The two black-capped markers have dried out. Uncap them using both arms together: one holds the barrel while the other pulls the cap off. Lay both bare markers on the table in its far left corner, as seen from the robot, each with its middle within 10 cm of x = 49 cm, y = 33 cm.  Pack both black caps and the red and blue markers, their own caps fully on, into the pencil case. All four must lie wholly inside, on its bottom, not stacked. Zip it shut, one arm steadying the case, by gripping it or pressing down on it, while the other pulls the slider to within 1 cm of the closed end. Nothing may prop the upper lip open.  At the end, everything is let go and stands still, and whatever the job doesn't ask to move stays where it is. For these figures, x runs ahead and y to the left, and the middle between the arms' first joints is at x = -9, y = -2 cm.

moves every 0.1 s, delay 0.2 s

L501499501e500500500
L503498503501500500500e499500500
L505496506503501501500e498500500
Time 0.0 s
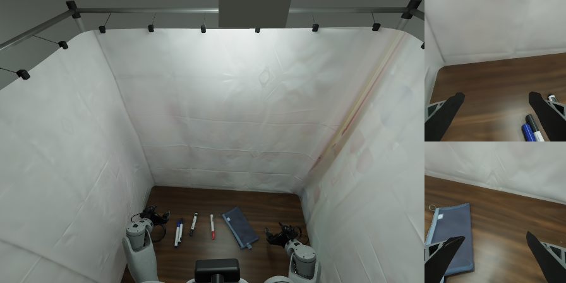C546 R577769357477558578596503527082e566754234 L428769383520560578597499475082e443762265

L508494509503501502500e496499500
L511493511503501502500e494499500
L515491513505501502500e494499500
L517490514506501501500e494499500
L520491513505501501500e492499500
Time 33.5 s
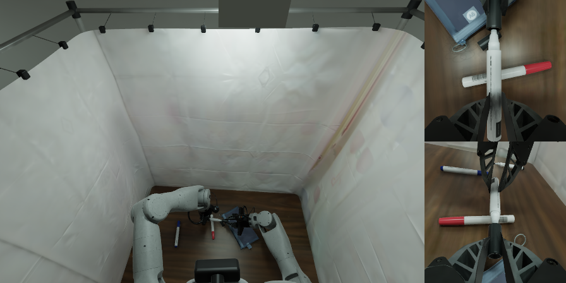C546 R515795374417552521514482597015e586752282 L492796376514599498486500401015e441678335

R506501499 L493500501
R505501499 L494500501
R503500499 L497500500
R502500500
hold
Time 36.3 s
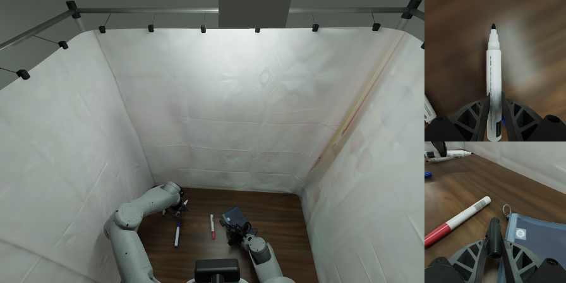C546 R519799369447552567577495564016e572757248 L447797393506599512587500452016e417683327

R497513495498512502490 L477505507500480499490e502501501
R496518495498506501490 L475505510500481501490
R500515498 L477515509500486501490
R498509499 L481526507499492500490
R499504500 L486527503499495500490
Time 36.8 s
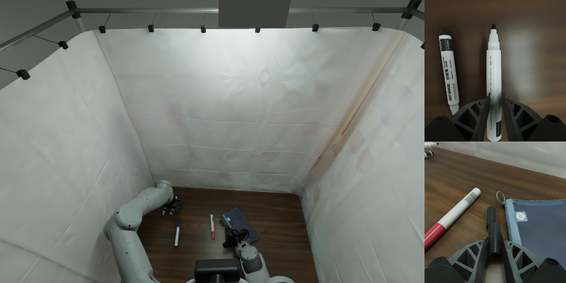C546 R518805367461553576589500546016e560758240 L435799398502599514599500485016e416686328

L494518500
L501512499
R499500501500500500514 L503506500499500499516
R499500501500500500512 L503503499499500500516
R500500500500500500508 L502501500500500500512
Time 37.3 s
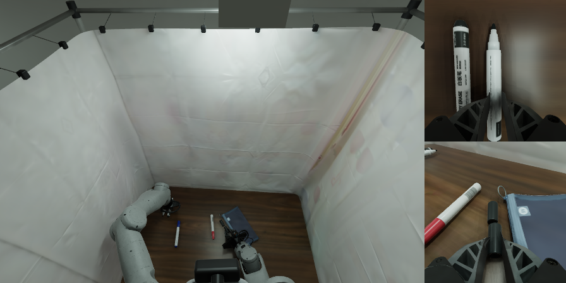C546 R518807367461553575589500546016e559758240 L430808399501599513600500491017e418693329

L503501499
L503501499
L502500499
hold
R501480497 L501479500
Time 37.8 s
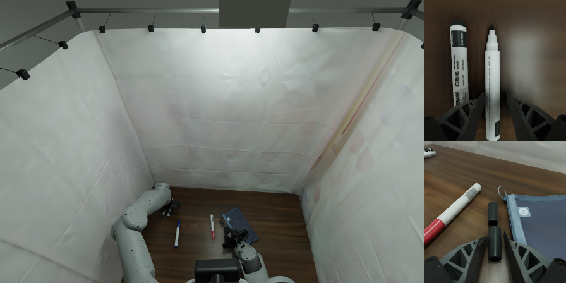C546 R518806367461553575589500546026e559758240 L430808399501599513600500491030e419693329

R503460494 L500458500
R502469497 L499466505
R502490499 L499487504e500488499
Le503495501
hold
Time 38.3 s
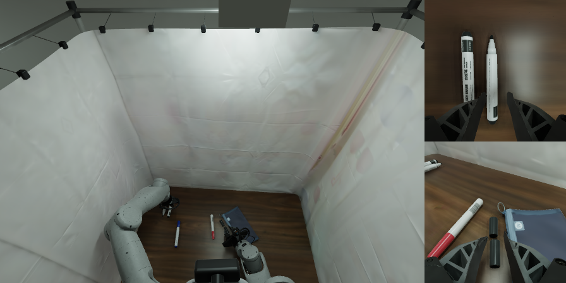C546 R518796366461553576589500546026e560757238 L430798399502599513600499492030e416686327

hold
hold
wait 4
R514497502503498496540 L513499494500499500510
R529495504505496491540 L527499487500498500510
R535495505506496489540 L532498485500499500506
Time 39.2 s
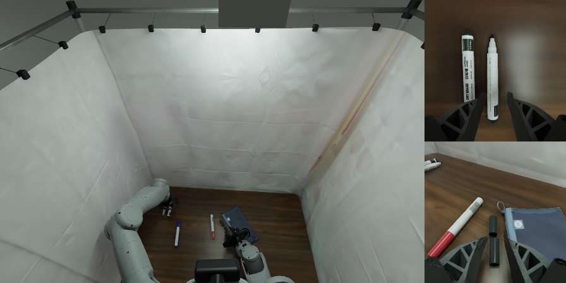C546 R519796366461553575589499546033e562756238 L431798399501599513600500492032e417685328

R534494505506496489524 L532497485
R535495505506496489511 L533497484500499500500
R534494505506497490500 L531498485
R519498502503499494500 L531498485500499499500
R505500500 L532498485500498500500
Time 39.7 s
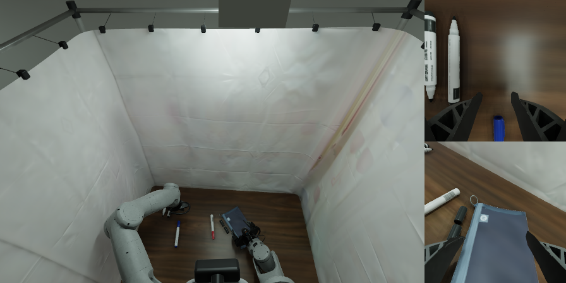C546 R536793368465551578583478551081e573754238 L446797391500599513600500495040e418681328

L532498485
L533498485500499500500
L532498484
L531498484500499500500
L532498485e504507503
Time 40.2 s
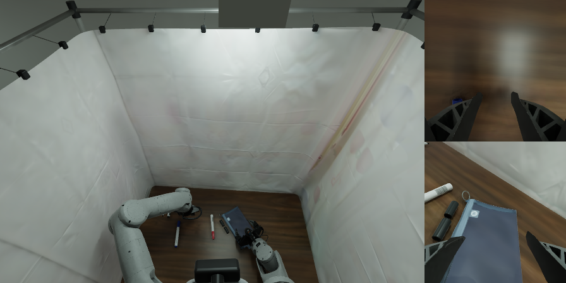C546 R539793369467551579582474551081e575753238 L462797383500599513600500499040e422680330

L533498484500499500500e503511503
L532500483500498499500
L532500482
L532500483499499499500
L530500484499499499500e506517504
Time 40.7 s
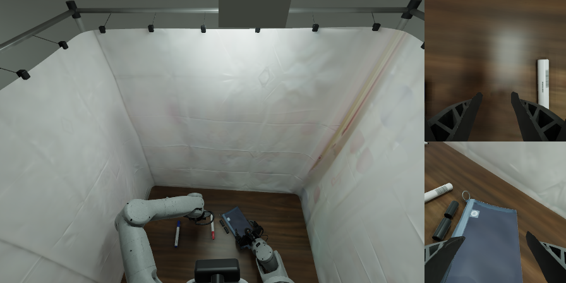C546 R539793369467551579582474551081e575753238 L478796376499599514600500503040e426682332

L518500490e498519501
L516502490499499499500
L513501492
L515500491
L512500493500499500500e499518500
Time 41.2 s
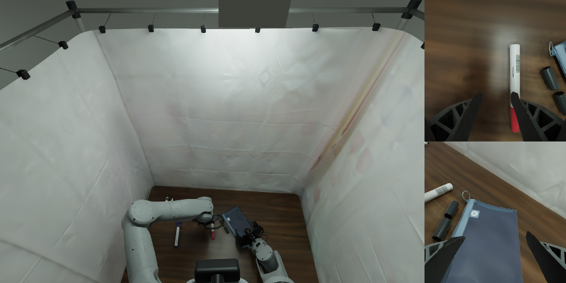C546 R539793369467551579582474551081e575753238 L489795370500599514600500505040e429687333

L510500495e496521499
L508502493
L505501496
L505500497
L505501497e499514499
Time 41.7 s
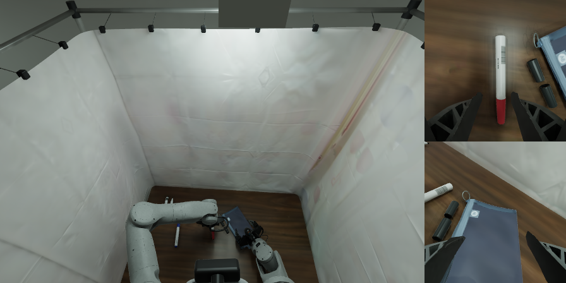C546 R539793369467551579582474551081e575753238 L495795368500599514600500506040e429693334

L505501497e497517498
L505502495
L502501498
hold
Le499506499
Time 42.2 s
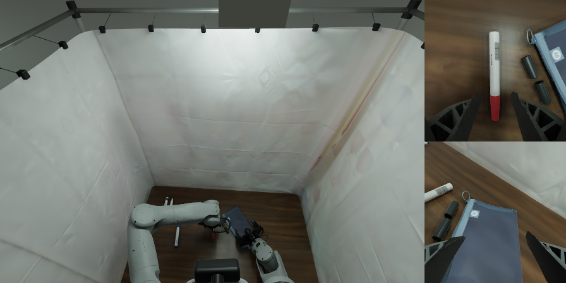C546 R539793369467551579582474551081e575753238 L497795366500599514600500506040e429696334

Le499506499
hold
hold
hold
L499510510500499501490
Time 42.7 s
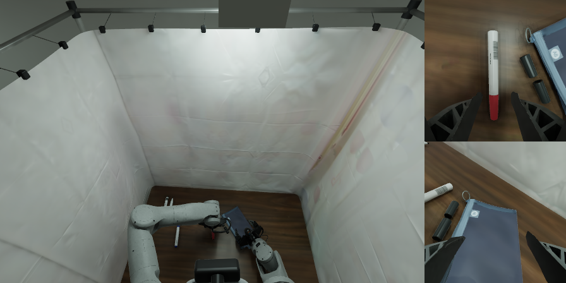C546 R539793369467551579582474551081e575753238 L497795366500599514600499505040e430698333

L499521520500499501490
L500524515500500500494
L500523506
L501520501e504517498
L501519500e503517498
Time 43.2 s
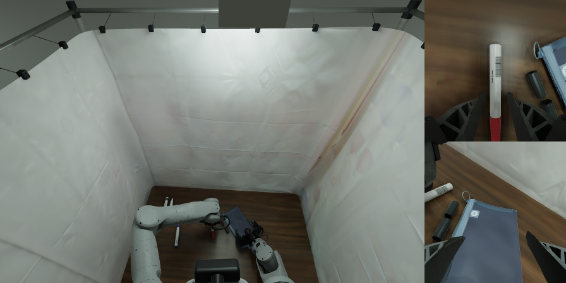C546 R539793369467551579582474551081e575753238 L496802373499599514600500507031e432701334

L502514498
L502509498
L502504499500500500470
L501502499500500500470
L501500499500501500485
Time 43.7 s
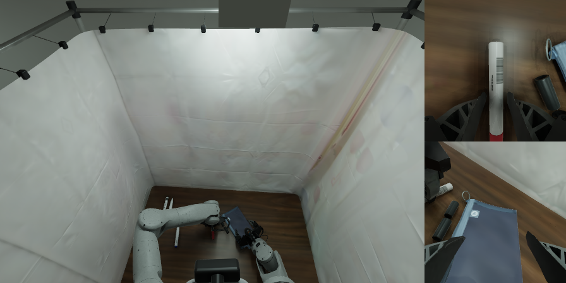C546 R539793369467551579582474551081e575753238 L496809373499599514600500507023e434707333

L501500499500501500486
L501501499500500500486
L501501499500500500486
L502486497501498497490
L503471495502496493490
L502475497503493489490
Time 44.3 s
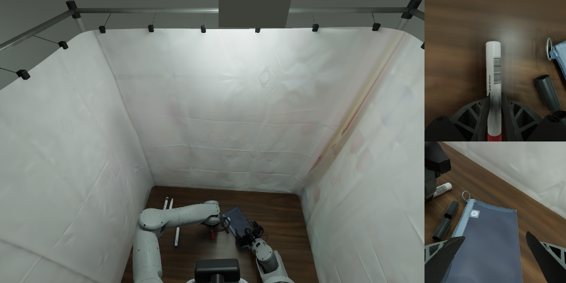C546 R539793369467551579582474551081e575753238 L497808372500599514600499507015e433707333

L502487496504490486490
R497500499503501494500 L502497492504490485490
R493500497506502487500 L502499490503490485490
R487501494506502486500 L501501490503490485490
R487500494506502486500 L502501491503490485490
